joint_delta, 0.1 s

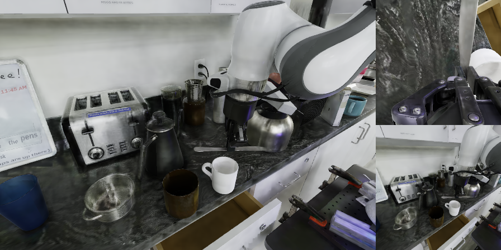R joints 22 -8 22 -146 -5 143 -15, 349 310 116, 13 -3 -99, -86 49 -13, 11. Camera 45 633 434, 75 -44 -49, -52 -85 -3

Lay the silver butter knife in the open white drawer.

R551422523459514486432489
